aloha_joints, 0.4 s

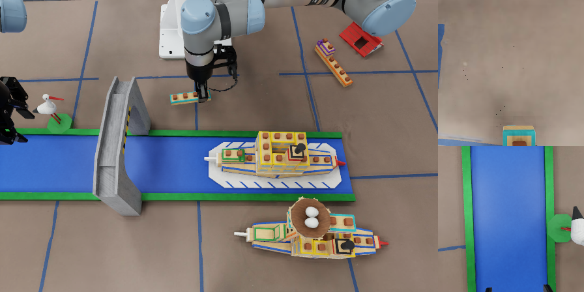R joints 60 -71 114 -106 127 134, 510 -395 216, -1 1 -100, -100 7 1, 57. L joints -19 -135 -95 -84 -104 -172, 321 7 48, 0 1 -100, 100 10 0, 32. Camera 845 -9 791, -42 7 -91, 8 100 5
[-0.338, -2.365, -1.661, -1.460, -1.823, -3.008, 0.36, 1.049, -1.245, 1.984, -1.846, 2.225, 2.335, 0.65]

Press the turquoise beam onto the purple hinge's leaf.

[-0.336, -2.332, -1.706, -1.450, -1.820, -2.969, 0.00, 1.049, -1.245, 1.984, -1.846, 2.225, 2.335, 0.65]
